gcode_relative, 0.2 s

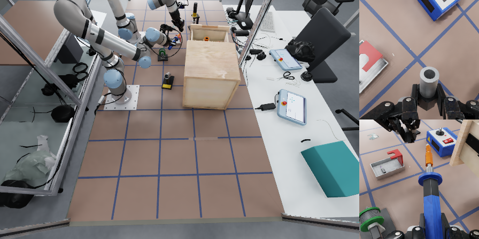R 401 -27 231, 38 64 -66, 88 -47 6, 23. L 480 224 203, 40 4 -92, 69 -67 27, 27. Camera 424 -1124 996, 2 48 -88, 100 -2 2

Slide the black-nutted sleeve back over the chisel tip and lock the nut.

T1 G91 G1 X6.0 Y28.1 Z12.9 A2.9 B-11.2 C1.7 S0.2
T2 G91 G1 X-4.8 Y-0.4 Z51.4 A-5.1 B9.4 C7.7 S0.0
